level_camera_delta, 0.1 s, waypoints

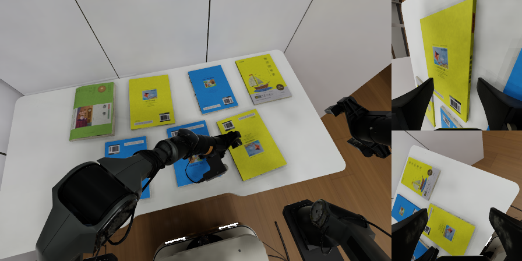R 393 451 213, 7 86 50, 62 36 -70, 99. L 121 618 206, 68 71 20, -67 71 -22, 70. Camera 664, 0 92 40, 100 0 0

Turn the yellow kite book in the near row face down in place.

R485490490502488494501 L462450501492465493500
